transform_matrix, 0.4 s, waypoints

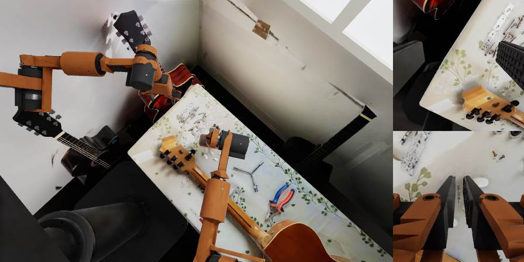R 484 -51 20, 11 8 -99, 59 -81 0, 9. L 464 181 122, 0 0 -100, 56 -83 0, 72. Camera 318 -137 979, 17 17 -97, 70 -71 0
right matrix: 0.800 0.589 0.115 0.484 0.584 -0.808 0.079 -0.051 0.139 0.004 -0.990 0.020; gripper: 0.009
left matrix: 0.828 0.561 0.000 0.464 0.561 -0.828 0.005 0.181 0.003 -0.004 -1.000 0.122; gripper: 0.072

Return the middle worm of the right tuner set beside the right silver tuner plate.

right matrix: 0.796 0.594 0.115 0.484 0.589 -0.804 0.077 -0.051 0.138 0.007 -0.990 0.015
left matrix: 0.828 0.561 -0.004 0.464 0.561 -0.828 0.009 0.184 0.002 -0.009 -1.000 0.121; gripper: 0.073
